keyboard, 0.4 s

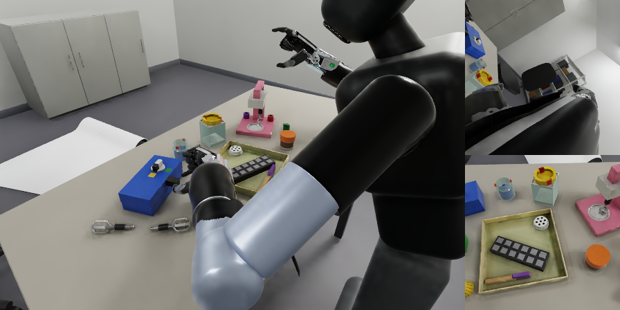R 143 213 939, -91 -11 -41, -11 -87 48, 98, tips 3 -18 144, -8 95 134, -10 40 76, -28 43 76, -45 48 72. L -129 436 536, -78 57 23, 28 0 96, 37, tips -21 13 141, -11 66 128, 0 49 79, 16 48 69, 34 54 70. Camera 496, 0 56 83, 100 0 0

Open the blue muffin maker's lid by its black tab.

L> a4 f3 w1 x2
